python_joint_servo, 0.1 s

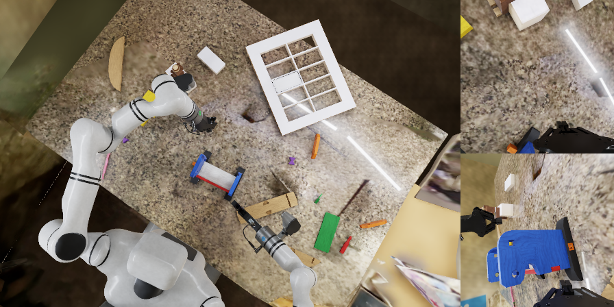R joints -4 77 -108 -108 -70 -52 195, 260 -97 60, 25 83 -51, -13 -49 -86, 3. L joints -79 -83 114 47 95 93 106, 437 102 102, 3 -26 -97, 67 -71 21, 3. Camera 292 -54 1163, 10 5 -99, 48 -88 1
right.servo_j([-0.073, 1.350, -1.885, -1.881, -1.225, -0.914, 3.405])
right.gripper.move(0.003)
left.servo_j([-1.373, -1.443, 1.981, 0.818, 1.650, 1.623, 1.846])
left.gripper.move(0.003)

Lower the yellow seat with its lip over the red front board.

right.servo_j([-0.071, 1.350, -1.888, -1.881, -1.223, -0.919, 3.408])
right.gripper.move(0.004)
left.servo_j([-1.305, -1.389, 1.984, 0.872, 1.657, 1.634, 1.765])
left.gripper.move(0.004)
